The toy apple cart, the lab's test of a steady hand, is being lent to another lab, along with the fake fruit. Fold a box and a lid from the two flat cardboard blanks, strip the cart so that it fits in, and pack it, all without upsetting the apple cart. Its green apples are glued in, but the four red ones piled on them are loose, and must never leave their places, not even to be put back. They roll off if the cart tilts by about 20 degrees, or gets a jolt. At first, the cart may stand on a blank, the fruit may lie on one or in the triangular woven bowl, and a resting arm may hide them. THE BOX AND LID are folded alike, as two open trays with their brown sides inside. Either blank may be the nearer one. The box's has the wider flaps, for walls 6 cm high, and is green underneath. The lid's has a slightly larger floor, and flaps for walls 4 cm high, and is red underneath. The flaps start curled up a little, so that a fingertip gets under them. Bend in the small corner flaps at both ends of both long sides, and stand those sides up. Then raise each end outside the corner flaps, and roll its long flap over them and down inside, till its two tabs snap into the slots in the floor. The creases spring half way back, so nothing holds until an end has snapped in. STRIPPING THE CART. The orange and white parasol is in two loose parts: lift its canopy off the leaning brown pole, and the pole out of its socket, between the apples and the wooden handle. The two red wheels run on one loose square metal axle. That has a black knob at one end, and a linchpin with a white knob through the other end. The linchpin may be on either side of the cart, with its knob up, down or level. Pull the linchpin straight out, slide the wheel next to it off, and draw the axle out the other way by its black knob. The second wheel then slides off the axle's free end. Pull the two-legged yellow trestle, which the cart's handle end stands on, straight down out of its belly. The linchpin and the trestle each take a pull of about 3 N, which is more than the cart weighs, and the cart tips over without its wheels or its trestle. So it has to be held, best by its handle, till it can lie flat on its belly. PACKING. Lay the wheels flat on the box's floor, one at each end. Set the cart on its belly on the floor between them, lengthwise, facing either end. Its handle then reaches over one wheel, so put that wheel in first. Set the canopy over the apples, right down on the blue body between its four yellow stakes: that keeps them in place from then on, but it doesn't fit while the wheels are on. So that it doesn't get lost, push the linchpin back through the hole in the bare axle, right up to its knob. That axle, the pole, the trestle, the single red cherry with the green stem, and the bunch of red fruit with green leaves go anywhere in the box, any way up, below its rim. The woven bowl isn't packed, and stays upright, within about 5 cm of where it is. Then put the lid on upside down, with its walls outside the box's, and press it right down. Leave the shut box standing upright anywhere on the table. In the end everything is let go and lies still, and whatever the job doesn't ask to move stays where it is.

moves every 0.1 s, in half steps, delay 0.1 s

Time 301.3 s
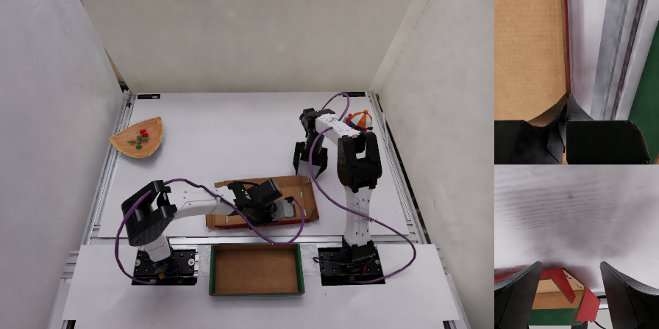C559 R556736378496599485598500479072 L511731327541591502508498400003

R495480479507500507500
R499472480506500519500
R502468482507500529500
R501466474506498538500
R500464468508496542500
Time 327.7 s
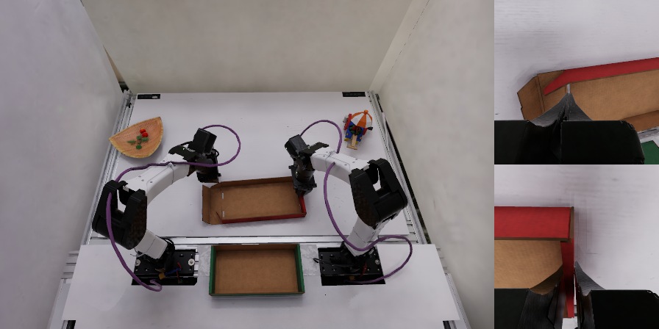C559 R548736357498600510600501509008 L472726369523590537596473507000

R505502482491496499492 L484542467507488507500
R500500500500500500492 L500500500500500500500
L500500500500500500500
L497494515
L492490516501492503500
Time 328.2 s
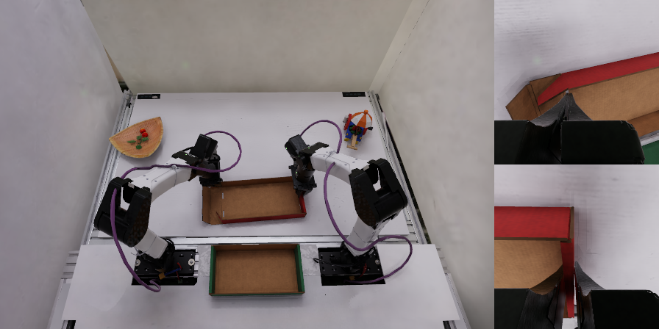C559 R548736357498600510600501509008 L475728367529589534595469499000

L485492512502490504500
L484492513501488506500
L486494510502490504500
L494498505501494503500
L498500503502498501500
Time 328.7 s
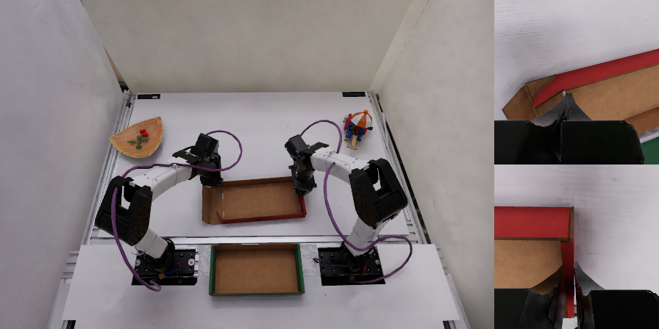C559 R548736357498600510600501509008 L476728366530589534595469498000

L495500504
L492502504501494503500
L488502507501490506500
L488504507501490506500
L488504507501490506500
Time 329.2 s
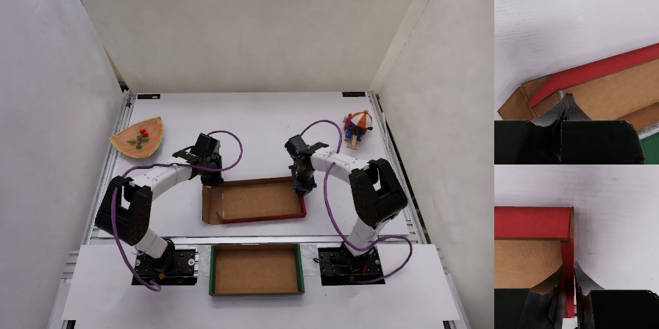C559 R548736357498600510600501509008 L477728366533588533594467495000

L486502507501488506500
L486502507501488506500
L486504507501488506500
L487504505501488506500
L487504505501488506500
L487504505500488507500
L487504505500488507500
L486504507500488507500
L484504506500488507500
L484504506500488507500
L484504506500488507500
L484504506500488507500
L484504506500488507500
L484504506500488507500
L484504506500488507500
L484504506500488507500
L488504504499490504500
L492502502499492504500
L494502498
L496502499
L497502498
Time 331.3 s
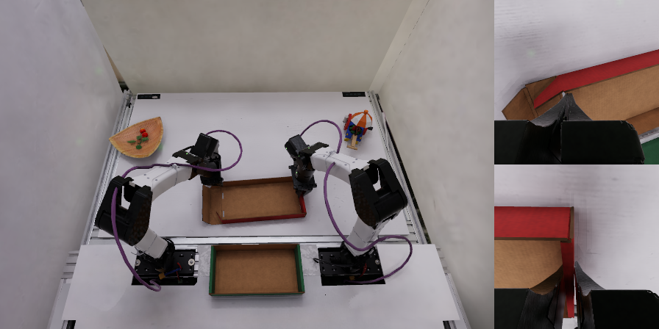C559 R548736357498600510600501509008 L476728367530589535595469498000

L497502498
hold
L497502498
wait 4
L497472501502500497500
L497442505506502495500
L496428502508502496500
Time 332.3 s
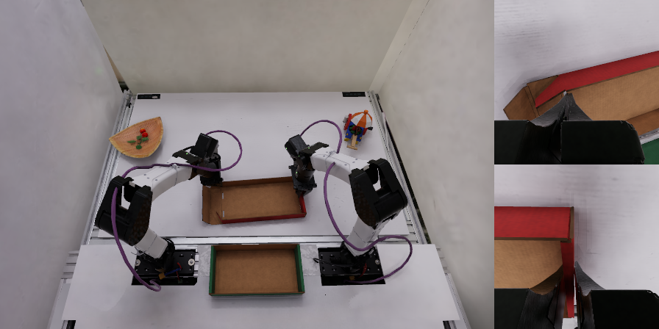C559 R548736357498600510600501509008 L475728366529590533595470500000

L496412507511502495500
L478440550513492502500
L459478588511484512500
L458546576504480515500
L469604542499482516500
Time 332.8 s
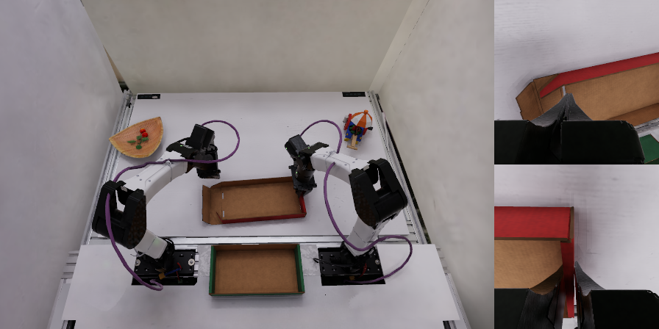C559 R548736357498600510600501509008 L471721374525589538596471505000

L488578489503490509500
L501528467512494501500
L511484462517496497500
L517466461520498492500
L512472450513498495500
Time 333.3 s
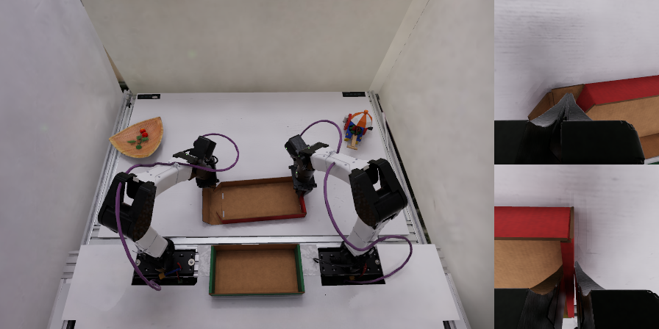C559 R548736357498600510600501509008 L469732366518591537597477509000

L507490440505498496500
L506446466505498496500
L504396493508500496500
L480390501494508477500
L460404495480518458500
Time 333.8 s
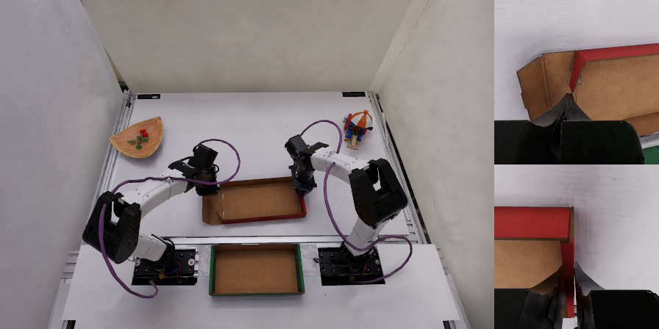C559 R548736357498600510600501509008 L471722360521589540596474507000

L431452470459526446500
L430486443447536440500
L461486440454542440500
L483478447464542442500
L505470460483536457500
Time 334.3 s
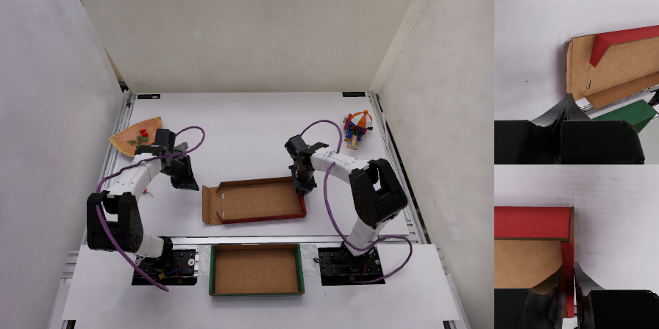C559 R548736357498600510600501509008 L454720356547588513586452515000

L516466477495526468500
L519470486503518478500
L516474494504510483500
L511484495503506488500
L510490492501504491500
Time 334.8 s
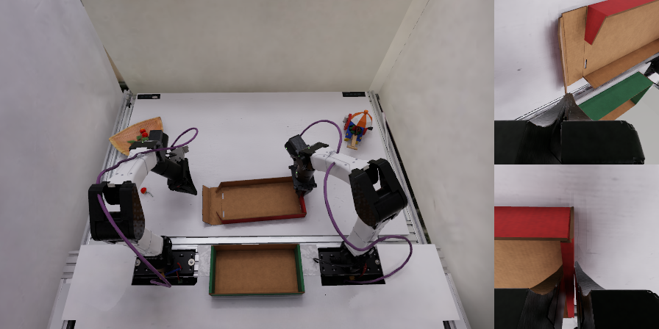C559 R548736357498600510600501509008 L455718353555583505583445509000

L509490494501504491500
L510490492501504491500
L510490492501504491500
L510490492501504491500
L510490492501504491500
L510490492501504491500
L509490494501504491500
L506492495500502493500
L503494495
L502496497
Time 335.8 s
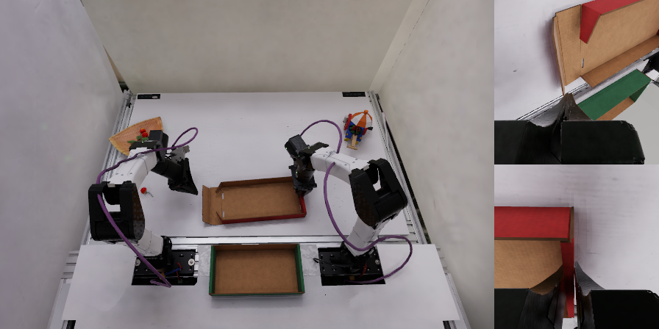C559 R548736357498600510600501509008 L456717353557582505581442507000

L502496497
L501496498
L499496497
L499496497
L499496497
L501496498
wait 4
L485514494502500489500
L471532490505500479500
L457548485505500472500
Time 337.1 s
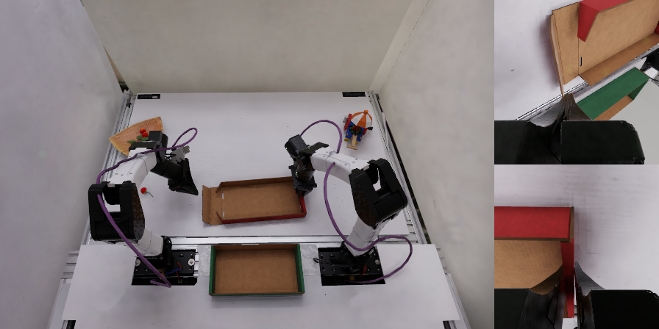C559 R548736357498600509600501509008 L455718351561579505579439508000

L456554487507502471500
L473570494510506471500
L488582497512508472500
L500590500511508473500
L503566507511506481500
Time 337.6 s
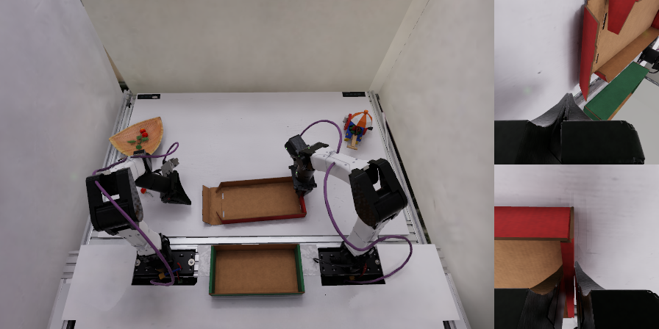C559 R548736357498600509600501509008 L449731347574567505567426510000

L500536514512504489500
L515508520515502496514
L533498520514500497505
L548500515508500498505
L554498513
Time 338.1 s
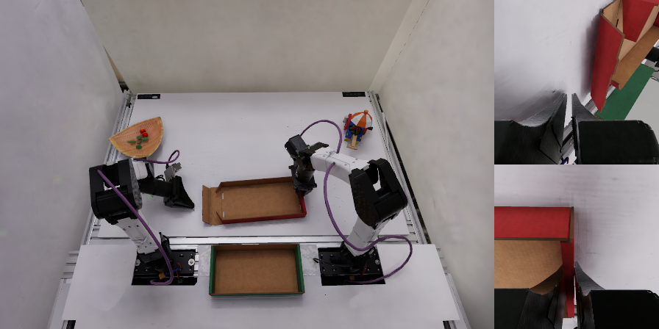C559 R548736357498600509600501509008 L452735348576564507564423505002

L563496518
L571496520501494496500
L558494518500494486506
L539494517500494476506
L524478521500492478512
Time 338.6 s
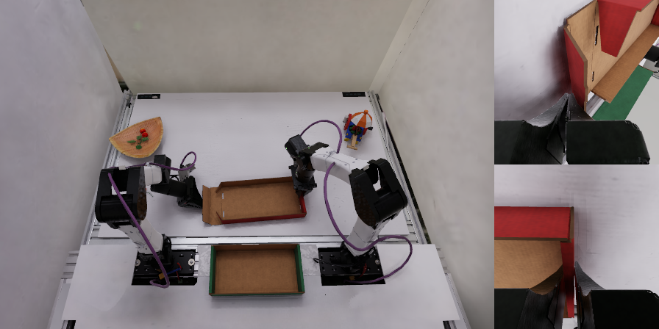C559 R548736357498600509600501509008 L462735348578562505562422503004

L524462519500494483510
L528454516501496488521
L530448520504498491515
L529452522504498493520
L528460524506498495511
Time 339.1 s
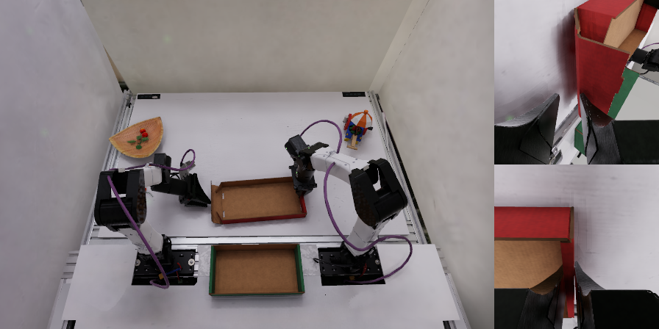C559 R548736356499600509600500509008 L465730349581559508559419504030

L524466521505498496518
L523470523507498497511
L536480518504498498510
L550488512501498498500
L559494513501498498496
